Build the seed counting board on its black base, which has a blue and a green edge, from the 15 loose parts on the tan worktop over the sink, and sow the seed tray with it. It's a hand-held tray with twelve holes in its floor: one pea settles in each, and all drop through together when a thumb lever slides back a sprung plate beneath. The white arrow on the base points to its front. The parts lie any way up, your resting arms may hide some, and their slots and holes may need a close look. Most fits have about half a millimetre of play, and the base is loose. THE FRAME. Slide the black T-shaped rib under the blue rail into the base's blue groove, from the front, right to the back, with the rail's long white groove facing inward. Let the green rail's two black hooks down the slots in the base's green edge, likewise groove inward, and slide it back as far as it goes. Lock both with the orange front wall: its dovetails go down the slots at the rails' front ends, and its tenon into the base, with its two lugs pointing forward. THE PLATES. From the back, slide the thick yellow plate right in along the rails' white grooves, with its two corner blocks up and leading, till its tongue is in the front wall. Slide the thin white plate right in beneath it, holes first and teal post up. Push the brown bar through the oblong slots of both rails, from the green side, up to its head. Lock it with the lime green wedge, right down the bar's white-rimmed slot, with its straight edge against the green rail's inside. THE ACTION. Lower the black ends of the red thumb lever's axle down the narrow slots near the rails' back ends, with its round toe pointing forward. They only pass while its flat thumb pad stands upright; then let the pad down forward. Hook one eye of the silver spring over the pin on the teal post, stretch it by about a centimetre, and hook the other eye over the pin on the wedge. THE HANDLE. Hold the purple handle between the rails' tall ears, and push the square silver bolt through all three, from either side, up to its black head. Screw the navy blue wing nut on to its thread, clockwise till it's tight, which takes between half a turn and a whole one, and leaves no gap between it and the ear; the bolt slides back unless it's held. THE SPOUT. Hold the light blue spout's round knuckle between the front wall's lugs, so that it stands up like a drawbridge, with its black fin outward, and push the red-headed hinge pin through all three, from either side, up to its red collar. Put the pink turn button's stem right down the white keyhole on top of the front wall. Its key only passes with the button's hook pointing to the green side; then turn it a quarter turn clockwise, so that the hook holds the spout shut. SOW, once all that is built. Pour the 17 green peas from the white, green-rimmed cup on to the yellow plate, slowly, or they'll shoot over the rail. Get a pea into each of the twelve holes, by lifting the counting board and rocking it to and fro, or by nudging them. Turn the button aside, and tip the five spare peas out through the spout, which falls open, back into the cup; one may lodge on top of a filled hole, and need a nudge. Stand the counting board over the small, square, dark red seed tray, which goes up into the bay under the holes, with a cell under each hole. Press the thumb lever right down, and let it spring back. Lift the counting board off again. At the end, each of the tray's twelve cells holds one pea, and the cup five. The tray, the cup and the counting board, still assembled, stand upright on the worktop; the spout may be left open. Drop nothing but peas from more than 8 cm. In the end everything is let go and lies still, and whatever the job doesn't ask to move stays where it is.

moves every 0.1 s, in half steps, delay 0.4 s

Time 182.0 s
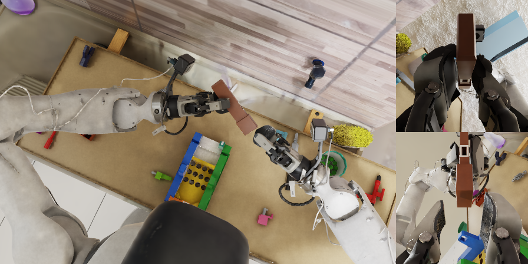C578 R532710294422484561521585549037e606691187 L519705311597475500478415452013e389684293

R490498507
R490498507
R490500507
R492500507
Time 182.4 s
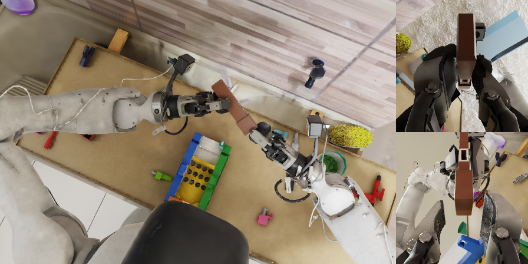C578 R530710296422485561521585549037e606691189 L519705311597475500478415452013e389684293

R495500504
hold
R500500500502500499463
R500500500502500499463
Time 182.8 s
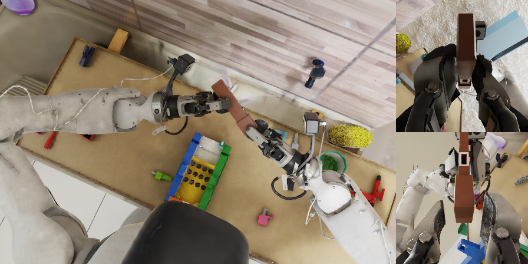C578 R528710297422484561521585549037e606690191 L519705311597475500478415452013e389684293

R500500500500500500476
R500500500500500500482
R500500500500500500482
R500500500500500500482
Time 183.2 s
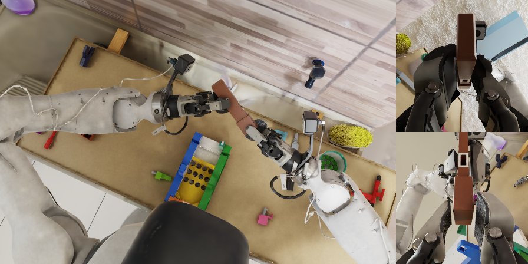C578 R528710298422484561521584549021e606690192 L519705311597475500478415452013e389684293

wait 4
L500500500500500500518
L500500500500500500518
L499500498500500500514
hold
hold
hold
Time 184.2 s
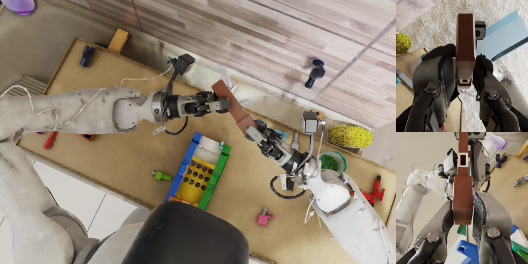C578 R528710298422484561521584549019e606690192 L519705311597475500478415452021e389684293

hold
L471508501
L442516501
L435522505509504510500
L444520507520508519500
R515490487509496489490 L449512518526508523500
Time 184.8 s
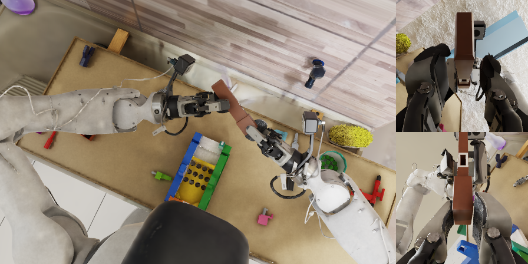C578 R528710298422484561521584549019e606690192 L518705311597475500478415452029e388684292

R532480475518494478490 L453512523525506526500
R539482477524496476490 L450508528524504524500
R529496479523494474490 L444508530522504525500
R522506476521494475490 L439506533521502527500
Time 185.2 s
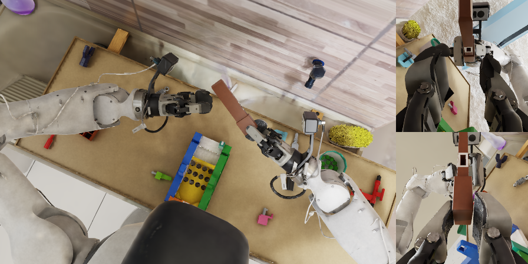C578 R528710297421485560522584550019e606690191 L506709311599484493483418445029e379684286

R523506478522494476490 L435502535521502527500
R515504487514496485490 L455498524513500515500
R514504490512498486490e502516485 L455498524510498514500
R514508483516496483490e503518482 L440504523513500521500
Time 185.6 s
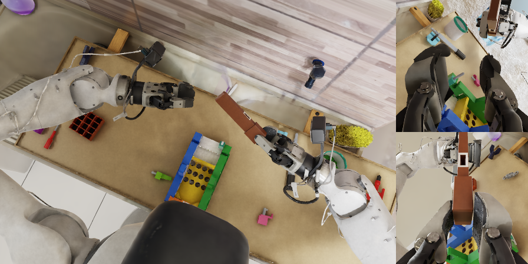C578 R533709292416492553534569564019e606690186 L495712315599506487496426432029e372682279

R516510485514496485490 L440496529514498519500
R514512483514496485490 L441494525512498517500
R516512483516496483490 L436498522510498518500
R515512481516496483490 L432496523510498518500
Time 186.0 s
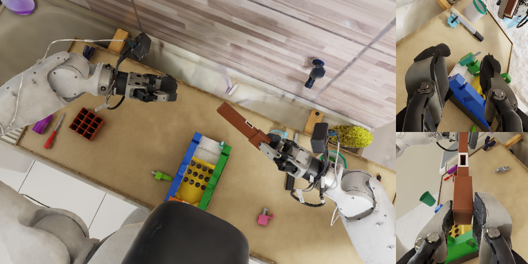C578 R536711288413498549540556573019e606691183 L484714320597522488506434425029e367683274

R515512481516496483490 L431496519508498519500
R514516479516496483490 L430496517507498517500
R514516477516496485490 L432496517507496515500
R515518473514494485490 L430498511505496515500
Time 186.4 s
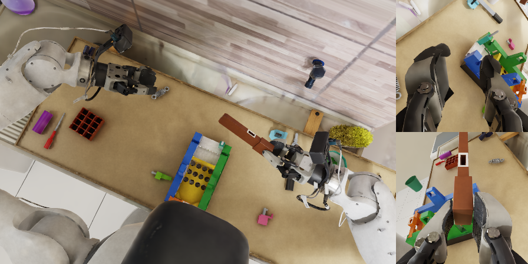C578 R538714284411504546543542580019e607693180 L471714324592537490515441421029e363685268

R516522472514494483490 L429498507503498516500
R516524472516496483490 L431498507503498516500
R518532463516496483490 L460498506502498508500
R521542454516494483490 L489496504
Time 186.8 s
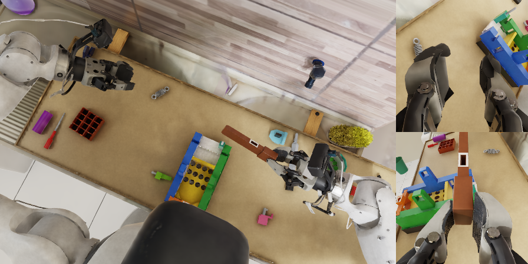C578 R541718280411511543545527585019e606694176 L457714327587549493523447418029e360688264

R518536463512496486490
R514538464508494491490
R513546460508494491490e497484482
R517554459505496490490
